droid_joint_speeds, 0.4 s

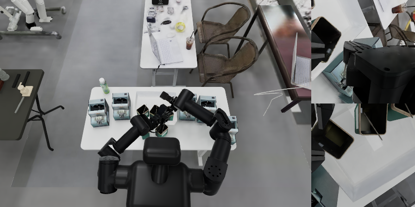R joints -71 -25 73 -88 -52 80 4, 547 -89 184, 35 9 -93, 82 -52 26, 2. L joints -24 18 -43 -105 40 54 15, 498 -53 162, 63 -52 -58, -63 -78 2, 10. Camera -109 6 1426, 48 3 -88, 4 -100 -1

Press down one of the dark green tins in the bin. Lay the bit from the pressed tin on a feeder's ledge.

[-0.25, -0.30, 0.95, -0.72, 0.30, 0.02, -0.38, 1.00, -0.09, -0.06, 0.64, -0.06, 0.74, 0.87, 0.36, 0.89]
